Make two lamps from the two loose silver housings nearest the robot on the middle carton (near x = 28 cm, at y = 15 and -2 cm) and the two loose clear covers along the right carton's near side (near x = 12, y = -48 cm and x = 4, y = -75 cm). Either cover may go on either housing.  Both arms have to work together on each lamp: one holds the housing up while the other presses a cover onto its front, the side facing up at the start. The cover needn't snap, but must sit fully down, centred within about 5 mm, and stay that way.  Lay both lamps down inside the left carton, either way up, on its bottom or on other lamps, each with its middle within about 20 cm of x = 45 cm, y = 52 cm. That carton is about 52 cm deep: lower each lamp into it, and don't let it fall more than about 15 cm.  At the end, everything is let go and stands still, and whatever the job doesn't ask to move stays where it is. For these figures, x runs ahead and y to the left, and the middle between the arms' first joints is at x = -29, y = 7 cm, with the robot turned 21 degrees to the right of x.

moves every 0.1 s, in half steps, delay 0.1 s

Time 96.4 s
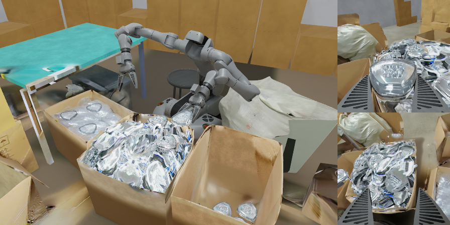C534 R435702613505573432409531526119e436657746 L529720553444546431430518569114e649706622

R455490551493498495500 L562504476509492489490
R446490559493500495500 L568508477511492488490
R461494543495500494500 L551508481509492489490e525436510
R461494543495500494500 L552510483509492489490e521434508
R455490551493498495500 L560508480511492488490
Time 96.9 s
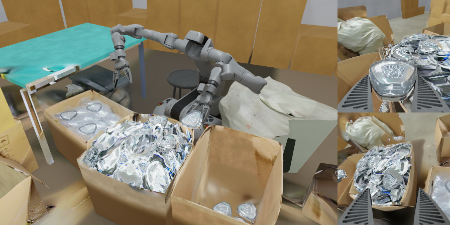C534 R425700624510568428410537522119e437662754 L543717547453553430426520564114e657690624

R449490560492500494500 L568510477512492486490
R462494545495500494500 L552510483509494489490
R462498545496500496500 L545518481510492491490
R455496551494500497500 L549524474512490489490e504452502
R447498558493500495500 L554528470512490489490
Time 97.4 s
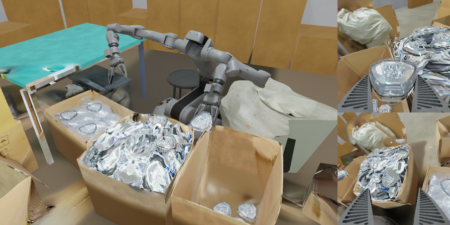C534 R415698636515564424411543518119e439665759 L556716541462561430423521560114e659679626

R464498541496500496500 L533528486510494493490
R467516532503502500500 L519540483510494493490e492466491
R461534538507504505500 L516556470512492492490e483456481
R457544544508504503500 L519574464515490489490
R470534532507502502500 L513552475512492492490
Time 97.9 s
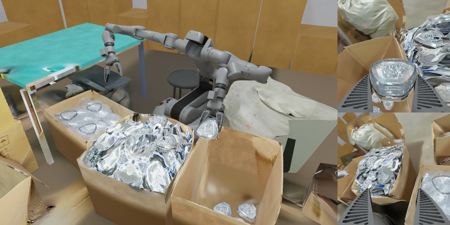C534 R406701647515564425412543519119e440667762 L563725534471569434420520556114e658671623

R470536530508502503500 L510546472509492495490
R463546533510504505500 L513558467510490493490
R458552537511504506500 L516564461512490492490
R469538528507504505500 L509544471509492495490
R470538527508504503500 L511544471509492495490
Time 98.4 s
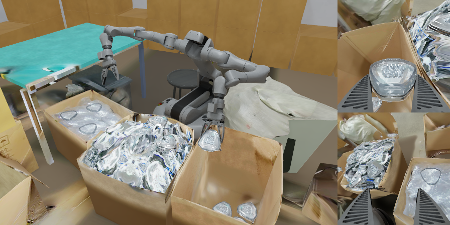C534 R398711655511570429411539524119e441668762 L566739526480576439416519551114e651667616

R463550536511504506500 L513556467513492494490
R460554539512502508500 L515562463513490491490
R470538527508502503500 L498512459504492499490
R470538527508502503500 L493504447503490500490e464518463
R463548533511502506500 L496512439504490499490
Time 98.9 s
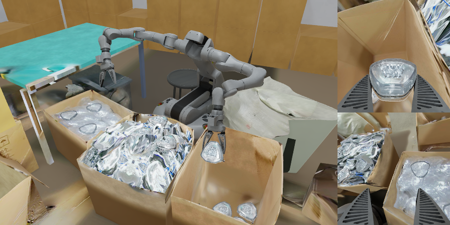C534 R390722662507576435410533530119e441670763 L570756522489584447414520548114e643669609

R458552537512504508500 L499520433507488499490e453534448
R470538527508502506500 L496508439504490499490e460538455
R470540527510502505500 L490518439507490499490e452552452
R464548535511504506500 L489522437507490499490e444550453
R461552538511504506500 L490526444507490499490
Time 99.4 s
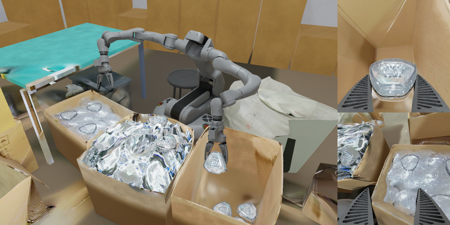C534 R382733670502582442410527534119e440671762 L573768512498589454412520543114e634677600

R469538528510502505500 L498524464506492497490
R469540528510502505500 L501538480504498499490
R464546532511502506500 L512556484504504496490e482498489
R460554539511502506500 L519572491507506493490e479498489
R469540528510502505500 L517532480
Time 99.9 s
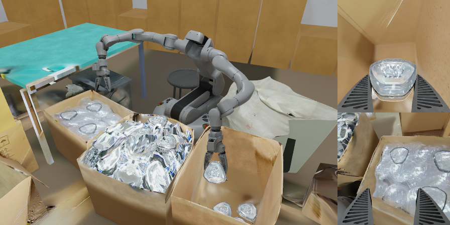C534 R374744678497586450410520539119e440673761 L574780505501591458412521542114e624684594

R470540530510502505500 L515540489501504499490
R464546535511502506500 L519564497502510496490
R458554540512502508500 L523576501502510496490
R469540528510502505500 L518556502503506497490
R470540530510502505500 L521556503503506497490
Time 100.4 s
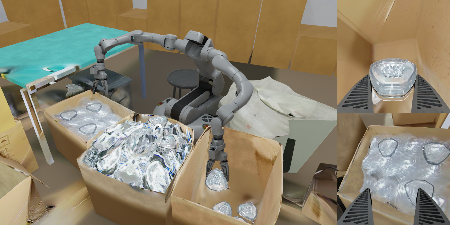C534 R366755686493590457410513542119e439674758 L577792502500591459415522548114e622686593

R464548535511502506500 L521566500502510496490
R458554540514502506500 L524574500502512496490
R470540530511502506500 L517554501500506497490
R472540528510502505500 L518552500500506497490
R466548534510502505500 L523566498502510496490
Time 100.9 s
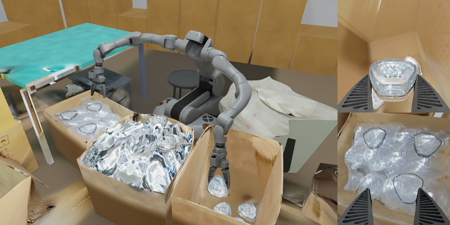C534 R357765694488593465411505546119e438677755 L580807502499591459420524555114e620689593

R463554536512502505500 L525576501503510494490
R475540526510502505500 L514552498503506497490
R482526516507500505500 L513550496501508499490
R485520513 L517560492500510497490
R485520513504500502500 L521570497502510496490
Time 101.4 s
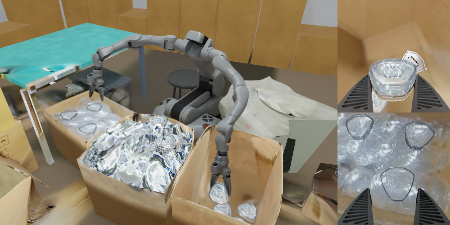C534 R351774700484595472412499547119e437680750 L584823501498592461427525563114e615695593

R491516511 L513548496500506497490
R497510503 L510542496499506499490
R500504500 L513544496500506497490
L516542499500506497490
L507532496500504500490
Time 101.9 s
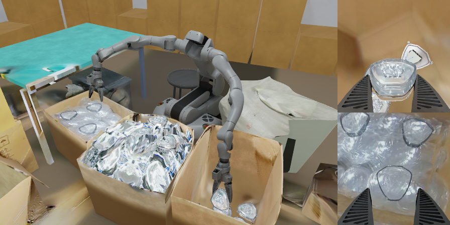C534 R349777702483595474412498548119e436681748 L587836501498592461432527568114e608701592

L510528499501504499490
L509522498
L506516497499502499490
L506510497e493512504
L510510499
